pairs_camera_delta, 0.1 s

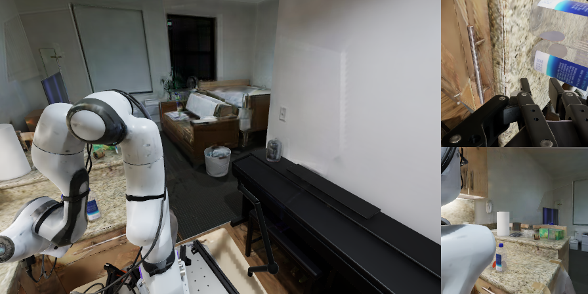R -612 343 864, -11 22 97, -31 -93 18, 27. Camera 757, 0 -91 -41

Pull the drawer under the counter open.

position x=-12 y=+51 z=+20 rotation rx=+2.6 ry=-1.7 rz=+2.7 grip=+1
